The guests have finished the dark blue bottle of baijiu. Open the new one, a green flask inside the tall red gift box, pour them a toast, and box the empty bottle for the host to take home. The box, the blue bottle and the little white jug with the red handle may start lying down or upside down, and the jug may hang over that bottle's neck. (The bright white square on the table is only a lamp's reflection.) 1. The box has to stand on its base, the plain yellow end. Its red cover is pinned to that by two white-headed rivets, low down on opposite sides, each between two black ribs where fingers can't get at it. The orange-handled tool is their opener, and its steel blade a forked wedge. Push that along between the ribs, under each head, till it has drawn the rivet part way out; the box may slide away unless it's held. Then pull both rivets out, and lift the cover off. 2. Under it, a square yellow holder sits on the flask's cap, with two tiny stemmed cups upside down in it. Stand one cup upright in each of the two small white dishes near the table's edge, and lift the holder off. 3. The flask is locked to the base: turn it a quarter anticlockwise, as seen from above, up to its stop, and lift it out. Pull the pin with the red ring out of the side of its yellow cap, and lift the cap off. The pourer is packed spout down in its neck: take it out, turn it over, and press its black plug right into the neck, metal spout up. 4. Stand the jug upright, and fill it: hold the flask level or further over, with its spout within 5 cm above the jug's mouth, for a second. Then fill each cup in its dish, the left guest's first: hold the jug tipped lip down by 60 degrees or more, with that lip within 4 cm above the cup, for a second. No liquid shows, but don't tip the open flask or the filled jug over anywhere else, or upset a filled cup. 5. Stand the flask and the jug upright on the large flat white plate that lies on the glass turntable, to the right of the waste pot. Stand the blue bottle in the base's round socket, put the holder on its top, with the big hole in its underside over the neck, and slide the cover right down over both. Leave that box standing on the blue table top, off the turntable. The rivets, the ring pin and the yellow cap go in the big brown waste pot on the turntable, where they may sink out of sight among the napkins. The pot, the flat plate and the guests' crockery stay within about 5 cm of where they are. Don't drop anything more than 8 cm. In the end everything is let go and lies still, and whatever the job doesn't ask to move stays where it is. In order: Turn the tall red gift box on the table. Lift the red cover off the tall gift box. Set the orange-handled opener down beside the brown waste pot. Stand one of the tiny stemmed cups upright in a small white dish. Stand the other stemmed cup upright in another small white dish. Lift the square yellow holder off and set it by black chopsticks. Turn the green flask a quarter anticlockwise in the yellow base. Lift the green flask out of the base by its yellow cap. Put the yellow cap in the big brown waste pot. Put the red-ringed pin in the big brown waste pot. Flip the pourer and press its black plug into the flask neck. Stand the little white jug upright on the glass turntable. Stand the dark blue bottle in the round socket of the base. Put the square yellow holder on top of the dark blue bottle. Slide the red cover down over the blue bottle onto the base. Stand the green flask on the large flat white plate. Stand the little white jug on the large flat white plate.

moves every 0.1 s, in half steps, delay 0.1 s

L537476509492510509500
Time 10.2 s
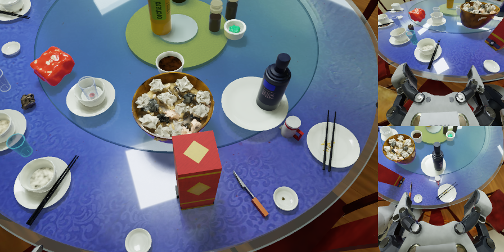C559 R608636354455558568583499555127e651642248 L397692289519528594598499481127e436708184

L574452516482520519500
L596438521479526524500e409434466
L596442521479524524500e397418472
L596450519479526526500
L594450520479526526500
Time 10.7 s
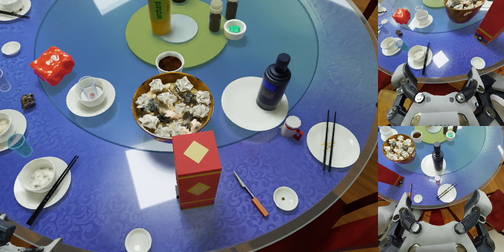C559 R608636354455558568583499555127e651642248 L418678294529548583592510462127e419694182

L582454520483522523500e403394526
L570460520486520522500e418390525
L558474515486518518500
L558472517488518518500
L559472520488518518500
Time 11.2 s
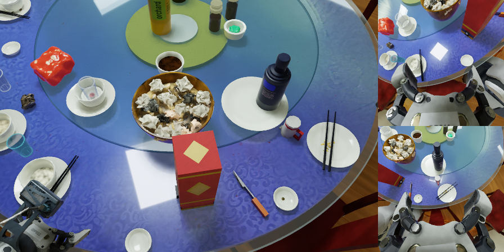C559 R608636354455558568583499555127e651642248 L436669299533563570581519445127e399668190

L553474518490516519500
L551476520488516518500e476366540
L557476523488518520500
L547480521490516519500
L549482522490516519500
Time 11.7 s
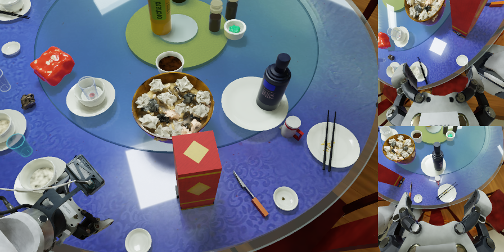C559 R608636354455558568583499555127e651642248 L450662303533573560569524432127e394640200

L554480525488518520500
L548482524490516519500
L550484524493516517500
L558486525490518519500
L555488523490516519500
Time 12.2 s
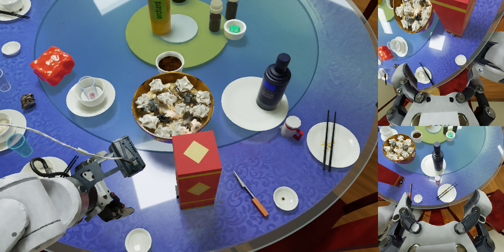C559 R608636354455558568583499555127e651642248 L463658309529583548554527420127e402613213

L557492523493514517500
L564496525493516517500
L564498525490516519500
L564500525491516517500
L566504525493516517500
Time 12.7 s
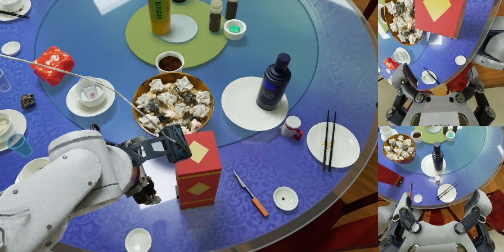C559 R608636354455558568583499555127e651642248 L479657314522590537538527411127e417597229

L565506523493514517500
L546504515496508511500
L536504513496506509500
L534504513496508509500
L534504513497508507500
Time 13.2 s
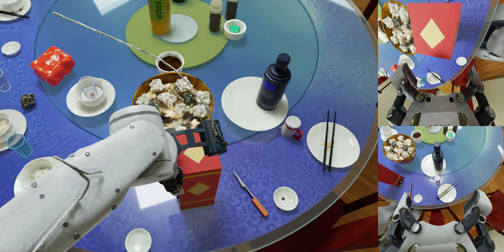C559 R608636354455558568583499555127e651642248 L491658319514594531526527407127e431591240

L527502509497506506500
L523502508497504506500
L519502506497504504500
L515502505497504504500
L513502505
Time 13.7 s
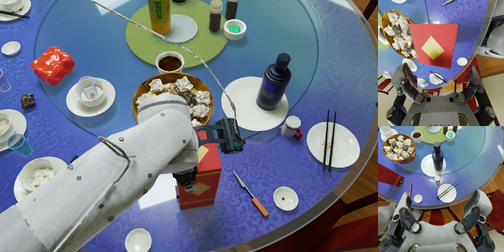C559 R608636354455558568583499555127e651642248 L497658321510596528520525405127e439590245

L513502505499502504500
L512502502
L514502503498502502500
L508500502
hold
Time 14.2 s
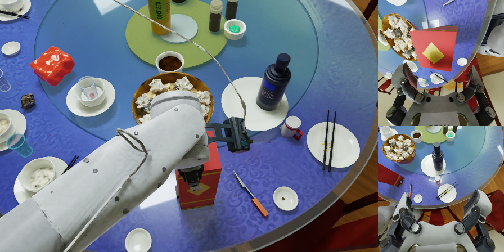C559 R608636354455558568583499555127e651642248 L500659322509596526518525405127e443591248

hold
hold
L504510509489502506500
L508520520476502510500
L513526529472500509500
L510526531474498509500
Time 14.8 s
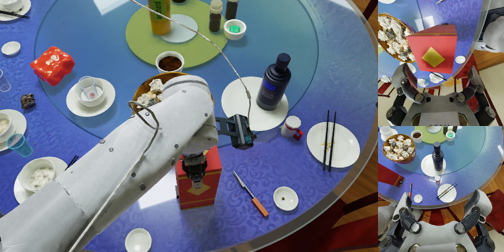C559 R608636354455558568583499555127e651642248 L502662324504599512515511402127e450594254

L508528524480498506500
L504526519487500504500
L502520513491500502500e534510513
L501518506e528498501
L495514505
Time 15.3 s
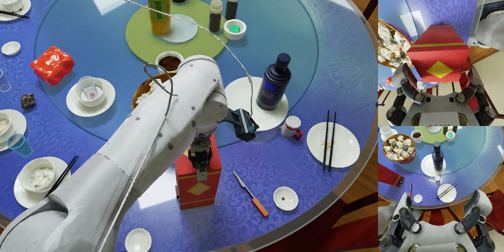C559 R608636354455558568583499555127e651642248 L503668328501600500515500401127e459599262

L496512501
L500514500
L498514500
L498516500
L498512498
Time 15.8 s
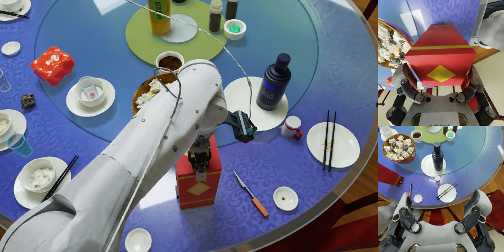C559 R608636354455558568583499555127e651642248 L503670328500600501515501401127e460599262

L498506498500498502460
L498502500500498502460e509496498
L498500500500500500460
L498500500500500500460
L500500500500500500460
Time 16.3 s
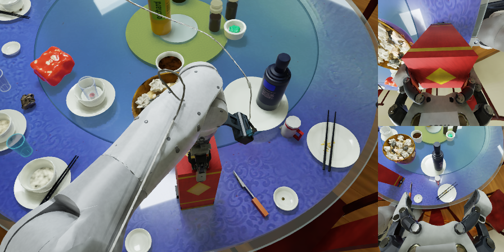C559 R608636354455558568583499555127e651642248 L503671328500600501516501401117e461599262

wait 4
L498480502
L498462502
L491468504500494500460
L487484506502490498460
L472492507502482498460
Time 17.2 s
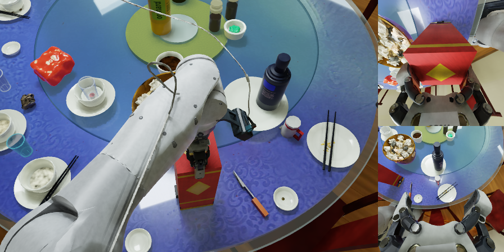C559 R608636354455558568583499555127e651642248 L501667328500600499519499402112e461598261

L460492505502476500460
L448492506502468500490e487484483
L442492507502464500490e485482481
L433492509502462500490
L433492508502462500490
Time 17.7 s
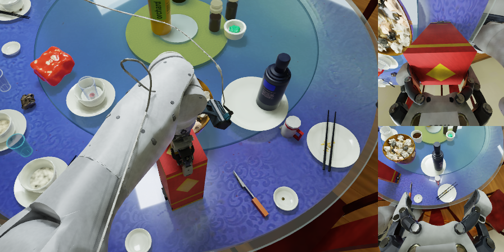C559 R608636354455558568583499555127e651642248 L490667329500600499543499410112e457596259

L438492506502462498490
L438492506502462500490
L438494506502462500490e495488485
L444494507502466500490e501488486
L458492506502478500490
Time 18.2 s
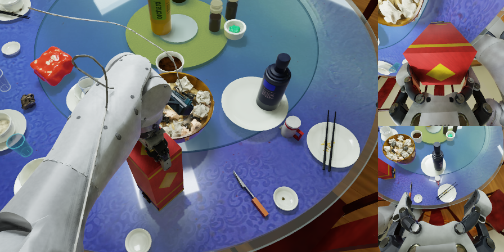C559 R608636354455558568583499555127e651642248 L475667330500600499570499429112e452594256

L466492506502482500490
L472490507502482498490
L475490505502484500490e507494493
L478492506502486498490e511492494
L480492506504488501490
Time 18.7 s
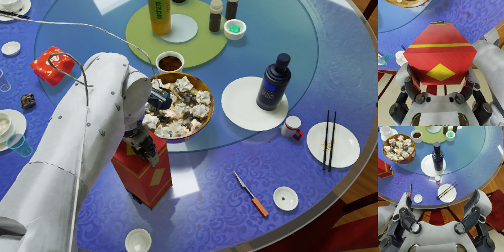C559 R608636354455558568583499555127e651642248 L467667330501600499581499442112e452593255

L485492505504492501490
L495496503
L499502504
L499506504
L500508502e516498501
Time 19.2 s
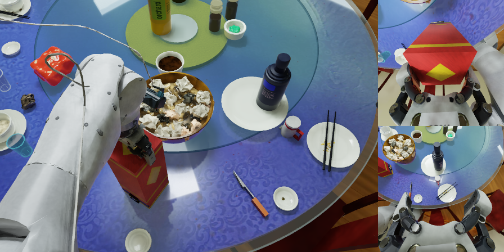C559 R608636354455558568583499555127e651642248 L465668331500600500583500445112e453593255

L500508502e518496499
L498500502500500502515
L498498500500500502515
L500498502500500500513
L500500500
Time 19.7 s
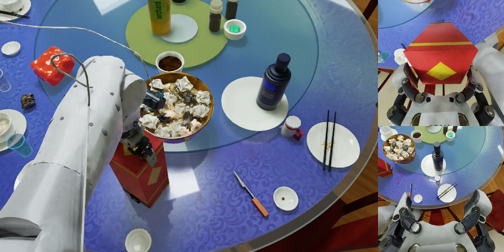C559 R608636354455558568583499555127e651642248 L465669331500600500584500445126e455592254

hold
hold
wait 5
R475516503502502502460 L500476502510500500500
R450532507505506505460 L500452502520500500500
R434542504505504507460 L498438500524500501500
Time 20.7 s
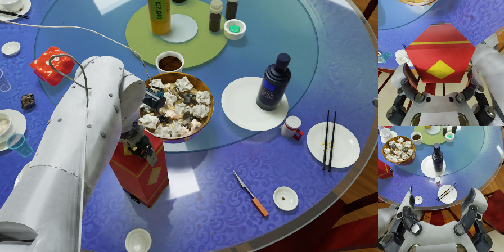C559 R604639355456556571585500552095e651645248 L465665332501600507583503445126e454590251

R451530501503500505460 L498456498516500501500
R453530501503502505460 L497476495513500496500
R444536505505506507469 L495486493518500491500
R432546503505504505485 L492486490520500490500
R453534501502502502495 L494490491511500494500
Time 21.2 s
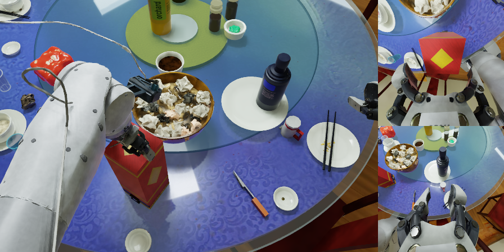C559 R590647357457549575587503549039e652650249 L465658331506597524583509445126e451584240

R453534501501502504500 L492500488512500492500
R446536506505504507500 L492508488516500489500
R435548502503502505500 L489510484517500487500
R453536499502502502500 L492508486512500490500
R453534501502502502500 L492508488512500490500
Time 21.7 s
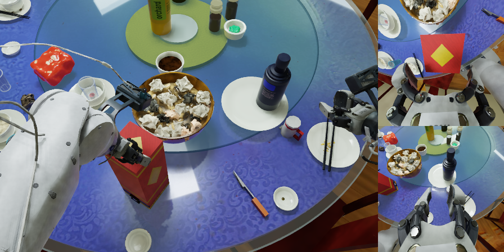C559 R578655358457545578589505546038e651649250 L463659329515592536584508446126e444582230

R444538505505504505500 L492508488514502489500
R436550502503504505500 L489510484515500487500
R455540500 L492506488512500490500
R455536500502502502500 L492508488512500490500
R446534506505506505500 L492508488517500487500
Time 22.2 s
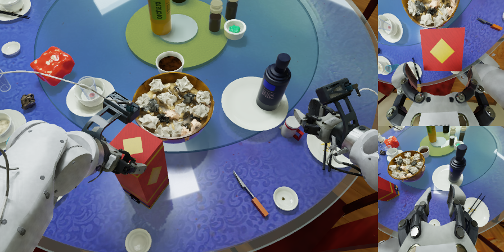C559 R566661360458538582590508542038e649642254 L461660327524584548584507446126e437582222

R433548501503504505500 L489510484517500485500
R451538499 L492508486510500490500
R453538499502502502500 L492508488510500490500
R446536506505506507500 L492508490516502489500
R433548501503504505500 L490510486517500487500
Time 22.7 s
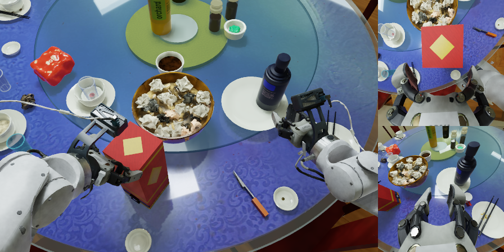C559 R553670362461533586592511538038e643636264 L459662324533573559584505446126e428586215

R451538499 L494508489510500490500e462524476
R451536499504500503500 L492508488512500488500e454530473
R446538506507502505500 L490508486521502484500
R446544504506502503500 L491512484518502483500
R460542505509498496500 L489514482520500481500
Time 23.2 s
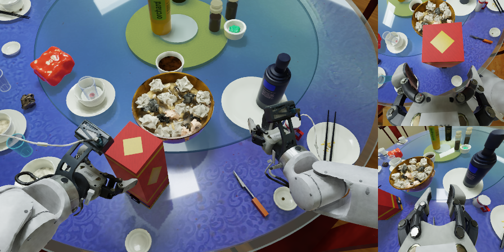C559 R541678362462527588592513536038e634634276 L458663321542561568584504445126e417593208

R464540507514494492500e458500541 L485512481527500479500
R486536508517492485500e469490525 L486518477527500475500
R505532505519488477500 L484518479527500475500
R521526498515486476500 L484518477527502475500
R526526491511484476500 L482518478527500477500
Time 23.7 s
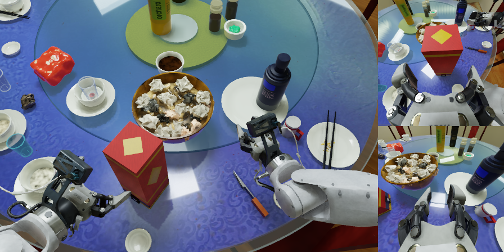C559 R536686363456519588589493546038e628633281 L454666316554529579583502444126e405607200

R528530473502482478500 L486514487513498486500
R526536458492482480500 L495510495
R521536445485484483500 Le497508495
R518532440481486484500 Le496508497
R512524449484488489500
